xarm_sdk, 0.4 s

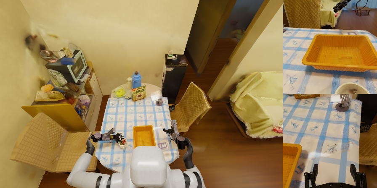R 454 -246 166, 79 16 -59, 18 -98 -2, 71. L 409 204 79, 17 -85 -50, -98 -19 0, 7. Camera -78 46 1254, 68 -3 -74, -3 -100 1
right.set_servo_cartesian([454.3, -245.6, 166.3, -177.9, -53.5, 8.6])
right.set_gripper_position(850)
left.set_servo_cartesian([409.1, 204.0, 79.0, -179.7, -60.0, -79.1])
left.set_gripper_position(89)

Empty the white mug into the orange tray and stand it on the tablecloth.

right.set_servo_cartesian([454.3, -245.6, 166.2, -178.1, -53.5, 8.8])
left.set_servo_cartesian([407.4, 195.7, 101.4, -174.5, -60.4, -85.4])
left.set_gripper_position(0)
